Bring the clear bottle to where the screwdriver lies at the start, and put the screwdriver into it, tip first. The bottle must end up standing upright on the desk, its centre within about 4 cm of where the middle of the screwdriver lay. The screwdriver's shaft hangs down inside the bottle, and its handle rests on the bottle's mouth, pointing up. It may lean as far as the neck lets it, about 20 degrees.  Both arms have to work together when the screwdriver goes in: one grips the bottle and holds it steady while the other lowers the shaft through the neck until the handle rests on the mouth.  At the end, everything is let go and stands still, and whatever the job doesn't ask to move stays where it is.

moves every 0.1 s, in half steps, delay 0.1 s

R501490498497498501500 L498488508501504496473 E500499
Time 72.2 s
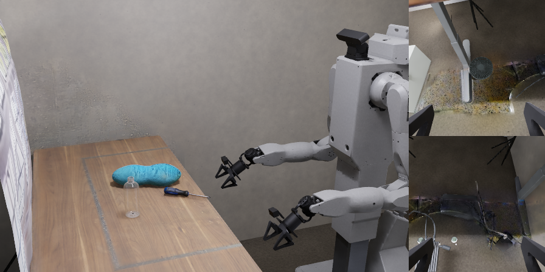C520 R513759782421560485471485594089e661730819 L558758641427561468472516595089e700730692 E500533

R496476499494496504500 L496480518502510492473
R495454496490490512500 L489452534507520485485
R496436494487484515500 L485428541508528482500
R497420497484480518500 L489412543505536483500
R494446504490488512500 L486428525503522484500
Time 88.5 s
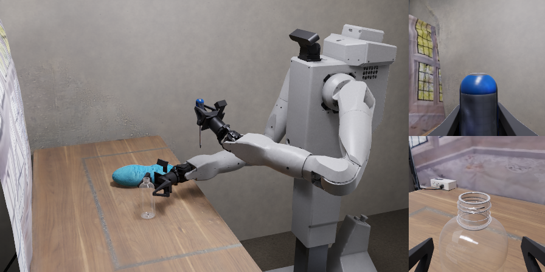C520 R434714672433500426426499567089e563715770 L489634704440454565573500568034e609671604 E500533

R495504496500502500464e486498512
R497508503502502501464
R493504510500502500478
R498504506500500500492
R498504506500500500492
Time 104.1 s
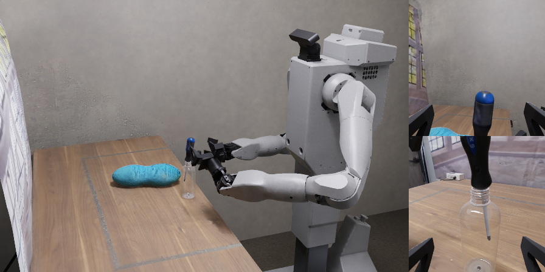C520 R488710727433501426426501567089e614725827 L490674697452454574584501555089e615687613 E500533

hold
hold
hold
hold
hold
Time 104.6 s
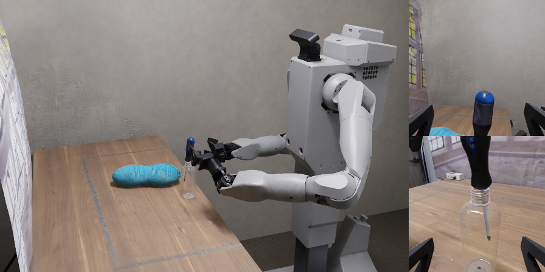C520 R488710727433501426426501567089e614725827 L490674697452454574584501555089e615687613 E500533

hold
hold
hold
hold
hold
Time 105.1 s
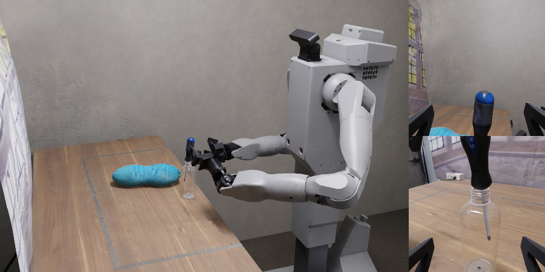C520 R488710727433501426426501567089e614725827 L490674697452454574584501555089e615687613 E500533

done
